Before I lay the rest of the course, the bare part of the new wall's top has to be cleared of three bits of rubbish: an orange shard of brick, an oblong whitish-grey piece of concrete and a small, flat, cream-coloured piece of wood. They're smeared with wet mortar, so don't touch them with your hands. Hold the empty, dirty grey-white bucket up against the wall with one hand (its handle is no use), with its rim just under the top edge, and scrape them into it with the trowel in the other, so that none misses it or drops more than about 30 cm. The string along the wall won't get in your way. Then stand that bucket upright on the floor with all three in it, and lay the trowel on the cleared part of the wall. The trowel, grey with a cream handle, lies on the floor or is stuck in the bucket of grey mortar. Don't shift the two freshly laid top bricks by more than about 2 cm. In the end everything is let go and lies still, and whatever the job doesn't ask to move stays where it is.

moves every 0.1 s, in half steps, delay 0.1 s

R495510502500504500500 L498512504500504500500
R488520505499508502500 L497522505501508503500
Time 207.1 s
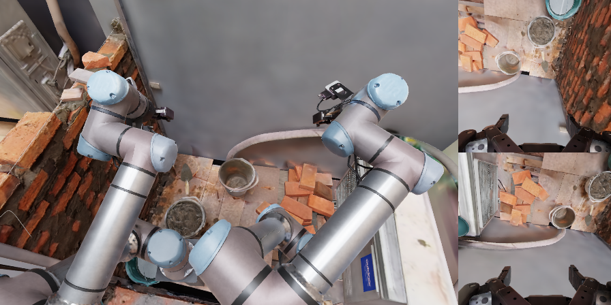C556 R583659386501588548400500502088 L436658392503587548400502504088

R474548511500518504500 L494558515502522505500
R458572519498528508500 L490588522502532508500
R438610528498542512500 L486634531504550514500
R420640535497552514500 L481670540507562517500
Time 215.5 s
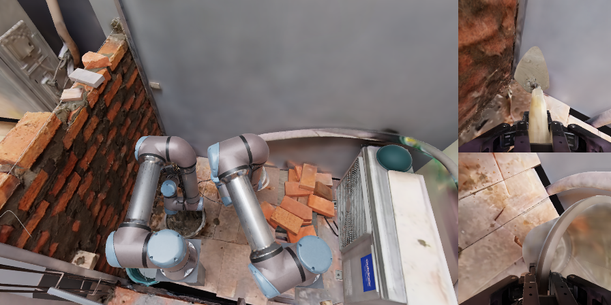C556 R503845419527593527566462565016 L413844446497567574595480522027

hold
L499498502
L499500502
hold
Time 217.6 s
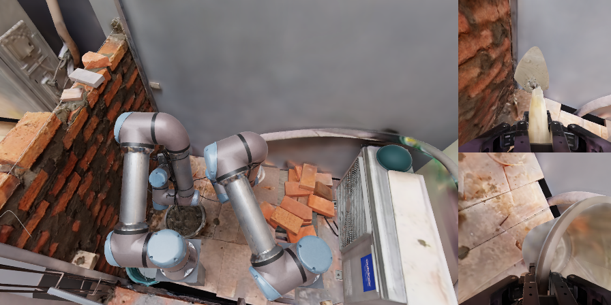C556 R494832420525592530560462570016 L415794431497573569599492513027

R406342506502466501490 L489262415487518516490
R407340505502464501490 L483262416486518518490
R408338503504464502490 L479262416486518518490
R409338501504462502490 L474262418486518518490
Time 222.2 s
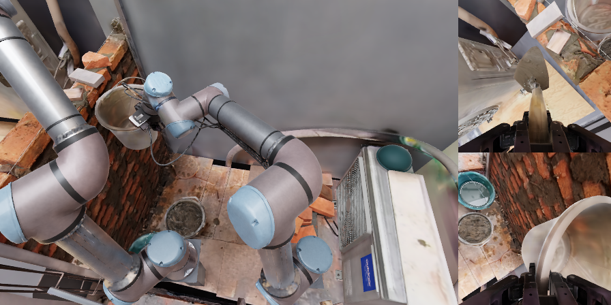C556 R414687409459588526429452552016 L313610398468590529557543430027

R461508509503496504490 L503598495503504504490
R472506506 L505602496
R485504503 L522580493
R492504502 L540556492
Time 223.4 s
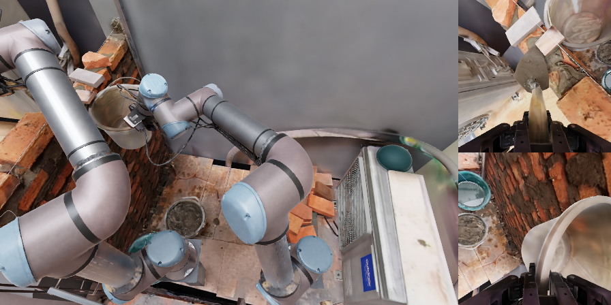C556 R409688410457586526429450550016 L330626394467589531555544430027

L575502490
L561502492
L541502495
L524502497
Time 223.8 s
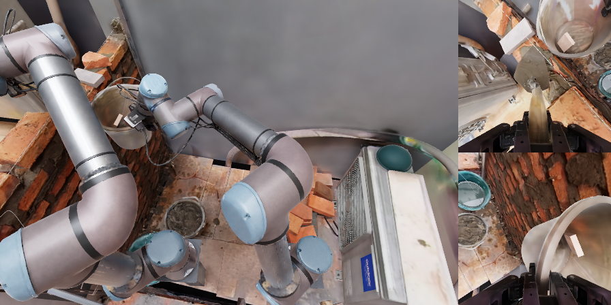C556 R409688410457586526429450550016 L339626393467589531555545430027

L514502499
L507502499
hold
hold
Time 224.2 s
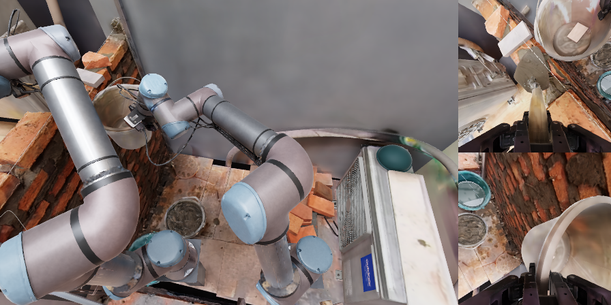C556 R409688410457586526429450550016 L342626393467589531555545430027

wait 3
R509500514 L482500504503500499490
R516500525 L466500509504498500490
R527500564 L422502519509496500490
R534500598 L385502529513494500490
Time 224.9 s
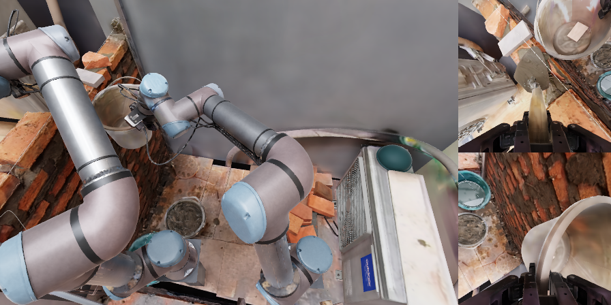C556 R409688411457586526429450550016 L340626393467589531556545430027

R530502631 L348504539516490500490
R522504654 L324506545519490499490
R508504629 L352512573516490500490
R495504595 L387518601514492499490
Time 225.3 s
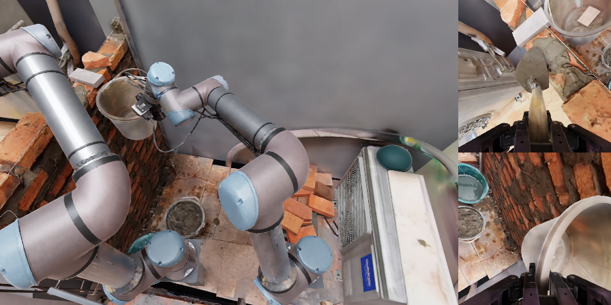C556 R413687425457586526429450550016 L325627397467587535558549435027

R492506557 L440524625509494500490
R493506530 L482526640507496499490
R496506516 L523522610
R498504508 L551514575
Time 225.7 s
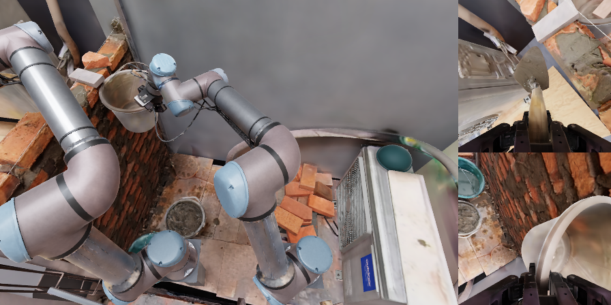C556 R412687433457586526429450550016 L315629410466586538560551439027

R500504504 L572508539
R499504502 L588506513
L597498497
L602498491
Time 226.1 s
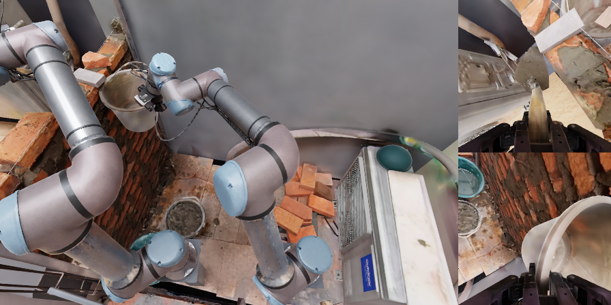C556 R412688434457586526429450550016 L322631417466586539560552439027

L602498487
L602498487
L601500486
L599500485
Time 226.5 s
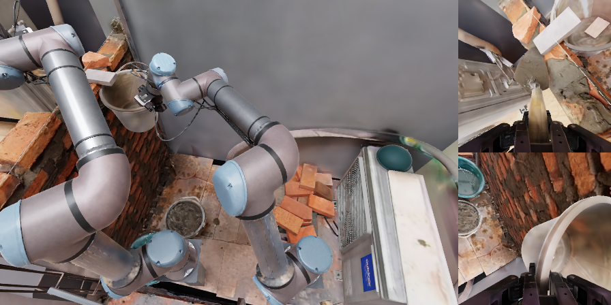C556 R412688434457586526429450550016 L335631416466586539560552439027

L584500488
L566500490
L545500492
R500500500 L500500500
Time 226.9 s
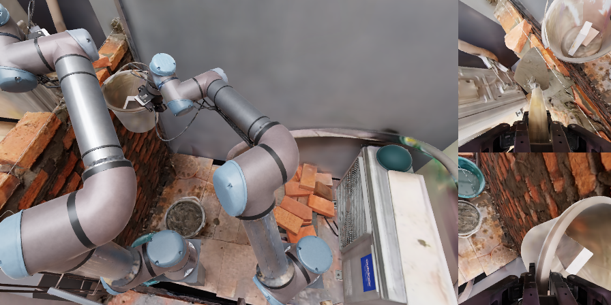C556 R412688434457587526429450550016 L345631415466586539560552439027

L500500500
L495500502
hold
hold
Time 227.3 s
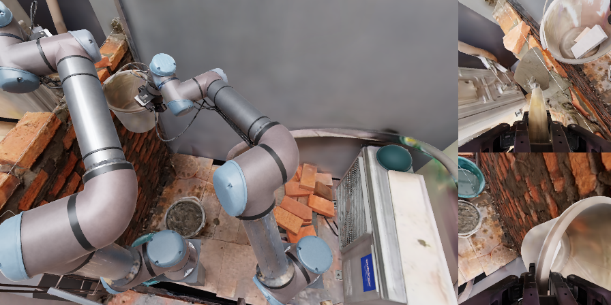C556 R412688434457587526429450550016 L346631414466586539560552439027

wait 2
R507496513 L485496508
R515496524 L471494512
R526496562 L432488530
R535494596 L398482543
R530498627 L369478559
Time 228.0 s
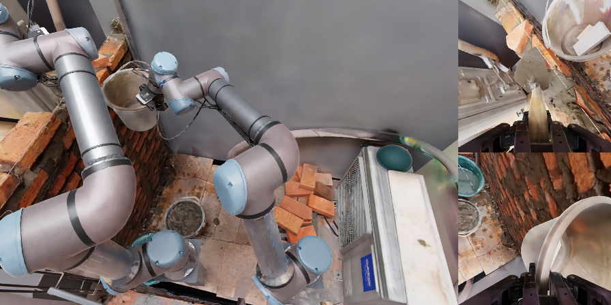C556 R413688437457586526429450550016 L342630416466585539560552439027

R523498648 L350476569
R509498623 L380490593501502498490
R497500591 L416504614
R493502555 L467516616
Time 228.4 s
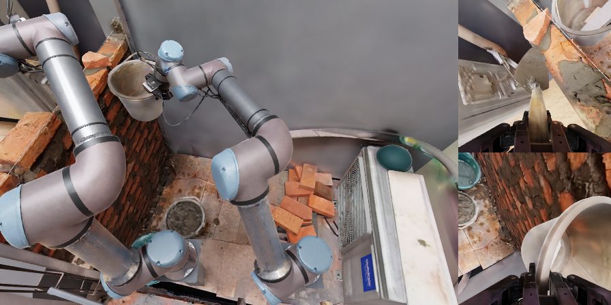C556 R416687452457586526429450550016 L327627425466585539560552439027

R493502530 L509522611
R496504516 L542518579
R498504508 L563512547
R500504504 L578508519
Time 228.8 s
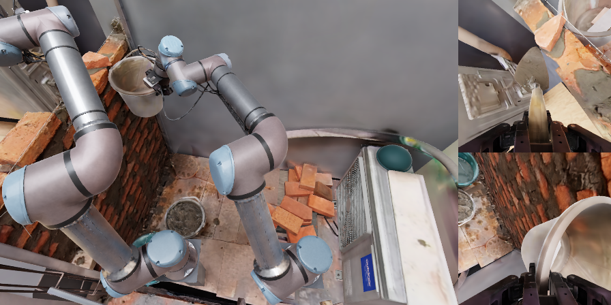C556 R415687457457586526429450550016 L325629438467585540560552439027

R501504503 L588506501
L595500492
L598500487
L596500486
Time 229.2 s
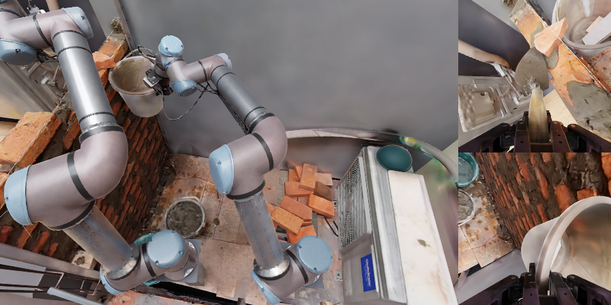C556 R415687457457586526429450550016 L335630439467585540560552439027

L594498485
L580498486
L565500489
L543500491
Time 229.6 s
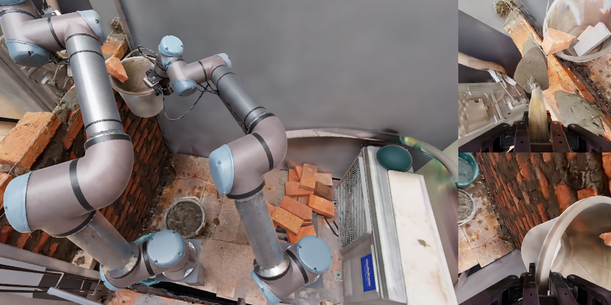C556 R415688458457587526429450550016 L346630438467585540560552439027

L526500494
R498496499500498500483 L514500494
R498496499500498500483 L506500497
R498496499500498500484 L504500497
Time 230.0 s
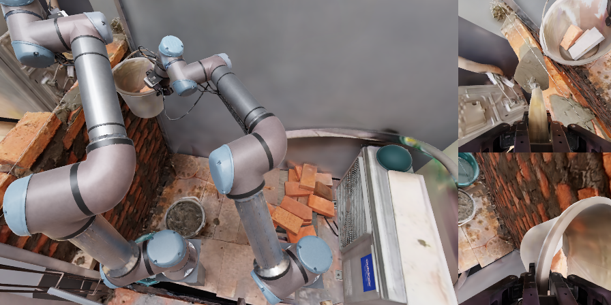C556 R415688458457587526429450550017 L350630437467585540560552439027

hold
hold
hold
hold
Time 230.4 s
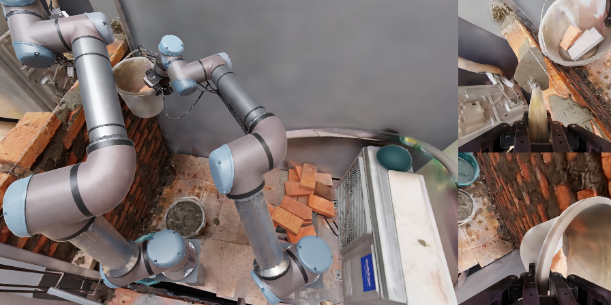C556 R415687458457587525429450549017 L351630437467585540560552439027

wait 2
R510502498 L498502504501496494490
R520502497 L500504509501492489490
R551502493 L503512520504484471490
R581500489 L506518531508474455490
R610532477 L509526543512464436490
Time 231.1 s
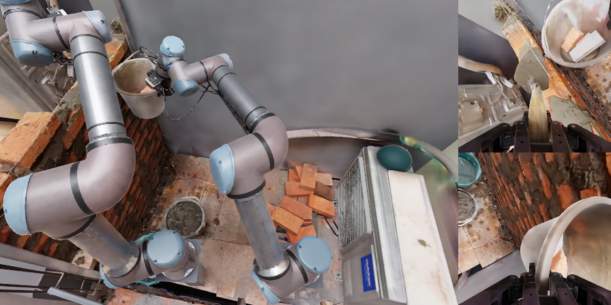C556 R417688457457587525429451549017 L351630438470587540565549442027

R629568467 L508530552516456420490
R632620457501500498490 L510536558518450412490
R627658450 L512540563519446406490
R621686447502500496490 L511552565521444402490
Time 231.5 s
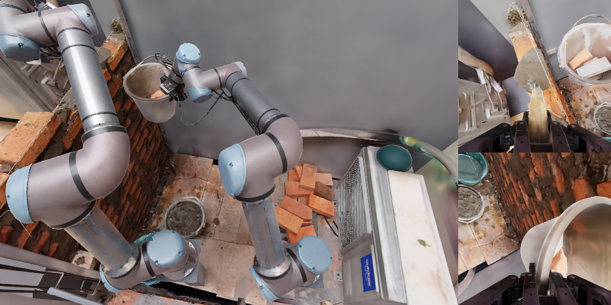C556 R431696454457587525429451549017 L352634444490590542585530457027

R616702444 L513562566519444401490
R613710440502500496490 L511578560517448409490
R612714439 L509590555516454418490
R612716439500500496490 L506598544512462431490
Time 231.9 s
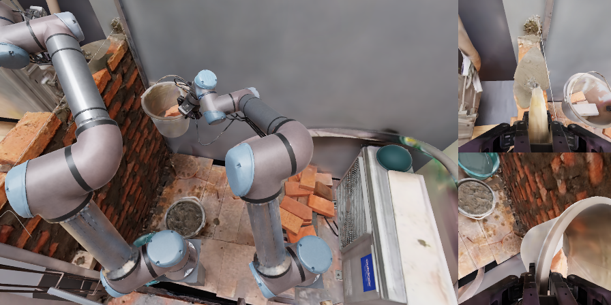C556 R445720448458587525428451549017 L353640451514586550598496479027

R612716439 L506600535510470444490
R611720441 L503590524507480461490
R610722439500500496490 L503578515504486475490
R609720440 L502560508503492486490
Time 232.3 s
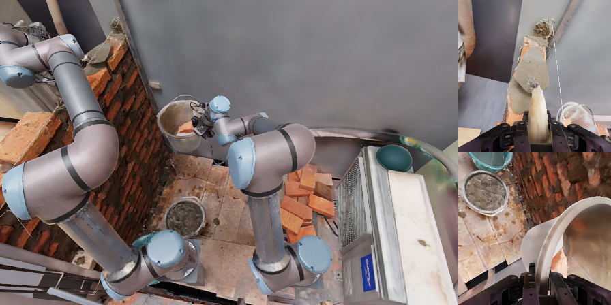C556 R458746442459588525427452549017 L354651456527578557596472492027

R610722439 L503546504501496494490
R610722439500500496490 L502530501500498496535
R610722439 L502518501499500497535
R610720439 L503510499498500499535
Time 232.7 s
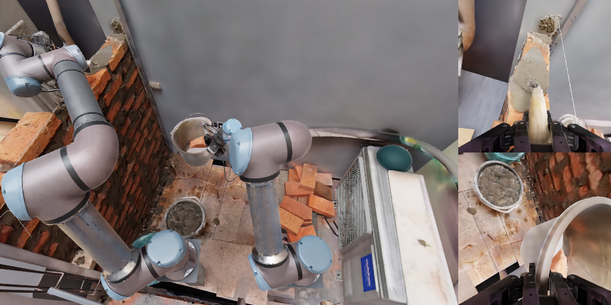C556 R471772435461588526426453549016 L354657457529576558595468494027

R610720439500500496490 L503508499498500499535
R610720439 L503506499498500499533
R610720439 L503506499498500499516
R608720438500500496490 L500496496
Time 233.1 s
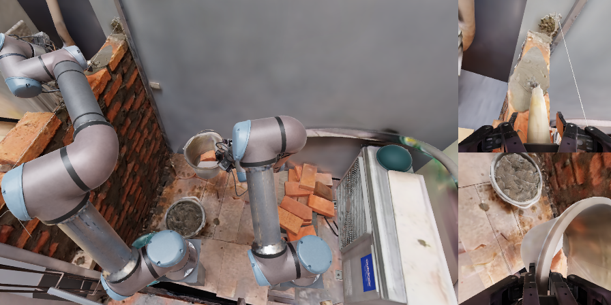C556 R484799429462589526426454549016 L354658457529576558595468494061

R608720438 L498488492
R608720438 L491462479
R608722438497500496490 L483436468
R592722447 L476398456
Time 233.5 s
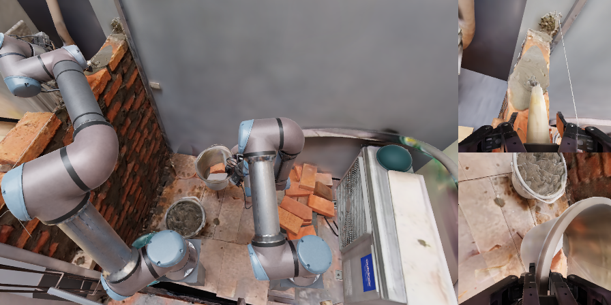C556 R497826422463589526425455548016 L353657456530577557594468494061

R573722457 L473364445
R548712469 L473342445
R529704479 L474330447
R516666486 L480356457
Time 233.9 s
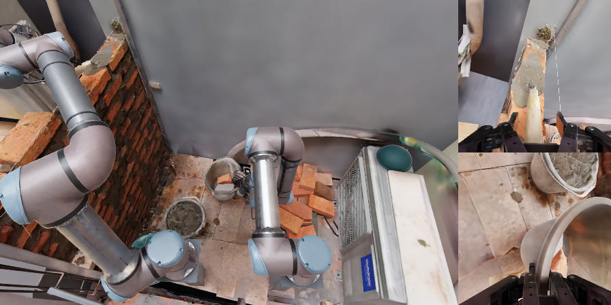C556 R506852417464590525424456549016 L350643450530577557594468494061

R507630490 L483384468
R504590493 L489422478
R503560495 L493452487
R502538496501502498540 L497474494
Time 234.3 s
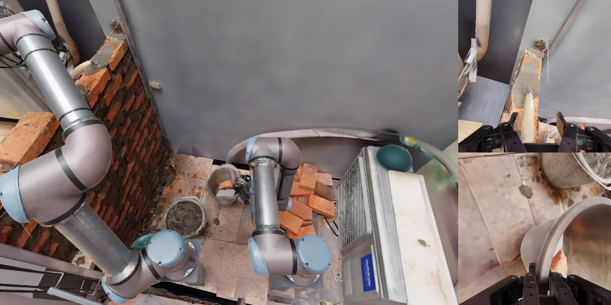C556 R508869416464590525424457549016 L348628446530577557594468494061

R502524496501502498540 L497486496
R501514498501502498540 L498494499
R502510496500500500540
R500500500500500500534 L500500500
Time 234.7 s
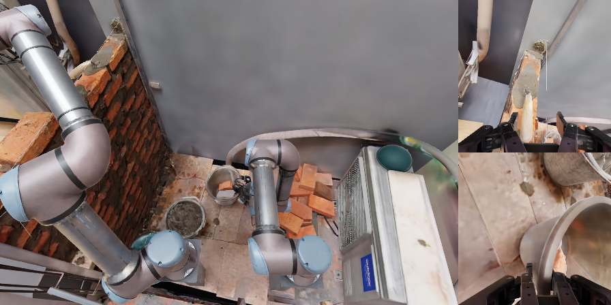C556 R508872416464590526424456549032 L348625445530576557594468494061

R500500500500500500518 L500500500
hold
hold
hold
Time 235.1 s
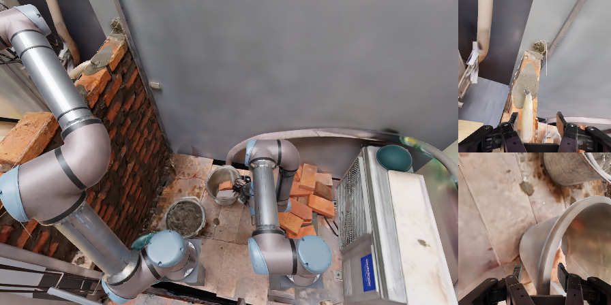C556 R508872417464590526424456548058 L348625445530576557595468494061

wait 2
R505492496
R508482493
R518456487
R528432481
R538398475
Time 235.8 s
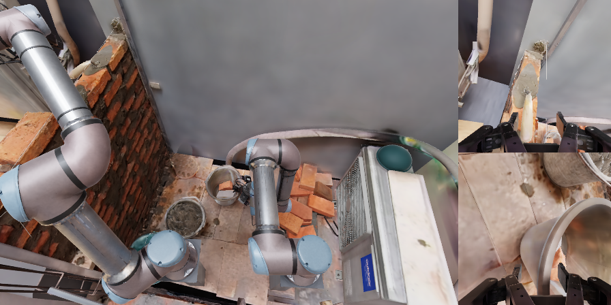C556 R509870416464590526424456549059 L348625445530576557594468494061

R544370469
R543352471
R538342471
R530364478
